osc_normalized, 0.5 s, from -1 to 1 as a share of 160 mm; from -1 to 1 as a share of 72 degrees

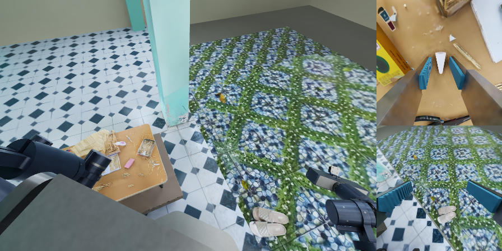R 634 -404 168, 74 0 -68, 0 -100 -1, 92. L 215 700 18, 17 6 -98, 28 -96 -1, 30. Base. Head 22 52. Camera 145 29 860, 57 23 -79, 38 -93 1

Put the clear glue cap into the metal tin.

[0.000, 0.000, 0.000, 0.000, 0.000, 0.000, -0.99, -0.003, -0.003, -0.011, -0.001, -0.001, -0.002, 0.53, 0.000, 0.000, 0.000, 0.000, 0.000]
